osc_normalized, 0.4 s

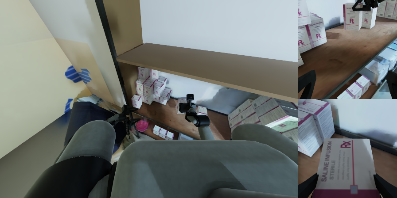R 502 -219 139, 88 0 -48, 0 -100 0, 57. L 415 146 125, 31 -94 -15, -95 -31 -1, 89. Base. Camera 65 62 657, 69 0 -72, 0 -100 0

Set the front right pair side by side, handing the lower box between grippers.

[-0.023, -0.210, -0.008, -0.002, -0.006, -0.380, -0.13, -0.020, 0.116, -0.002, 0.004, 0.001, -0.024, -1.00, 0.000, 0.000, 0.000]
